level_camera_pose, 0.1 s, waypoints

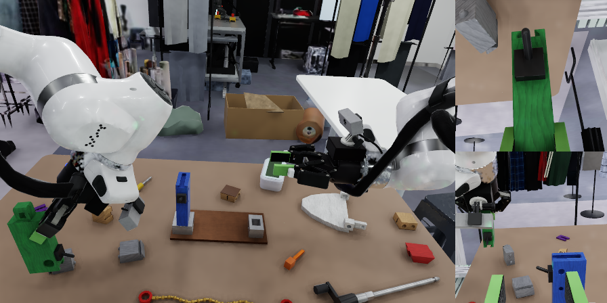R 124 343 570, -100 0 -1, -1 1 100, 48. L -313 432 441, -63 77 -10, 11 -4 -99, 29. Camera 593, 3 49 87, 100 -6 0
R531586393400500499499501600048 L422608360437577490511496401029

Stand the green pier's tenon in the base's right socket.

R531586393400501499499502600048 L433602369459590485506486401000
